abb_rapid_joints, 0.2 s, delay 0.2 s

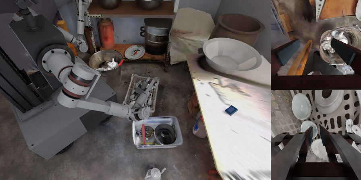R joints 134 -70 -136 -56 62 83 0, 464 -210 58, -11 32 -94, 32 -89 -33, 20. L joints -127 -108 87 -119 39 153 -14, 406 403 444, -3 2 -100, 66 -75 -4, 78. Camera -87 -827 1166, 42 48 -77, 75 -66 0
T_ROB_R: MoveAbsJ [134.5,-70.1,-135.9,-56.3,62.2,82.8,-0.4], vmax, fine, tool0;
T_ROB_R: g_MoveTo 19.6;
T_ROB_L: MoveAbsJ [-127.0,-107.9,87.1,-118.5,39.2,153.0,-14.4], vmax, fine, tool0;
T_ROB_L: g_MoveTo 78.2;

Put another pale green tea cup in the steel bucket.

T_ROB_R: MoveAbsJ [134.4,-70.3,-136.0,-56.0,62.2,82.6,-0.8], vmax, fine, tool0;
T_ROB_R: g_MoveTo 0.0;
